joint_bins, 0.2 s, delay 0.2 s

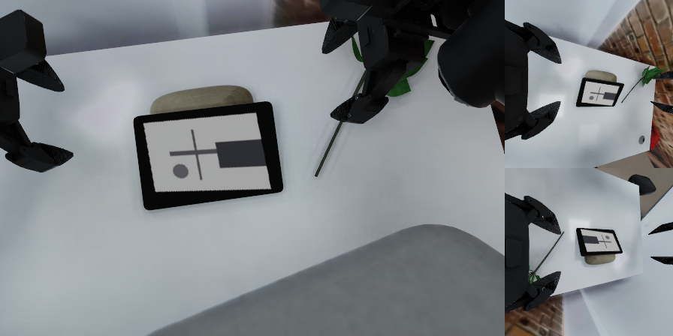R joints -45 -41 47 -108 7 53 79, 461 -124 132, 3 44 -90, 100 -6 0, 92. L joints -32 51 -31 -107 -9 40 -84, 454 229 132, 3 -43 -90, -100 -8 0, 92. Camera 144 24 841, 29 -4 -96, -14 -99 0

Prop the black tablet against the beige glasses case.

done
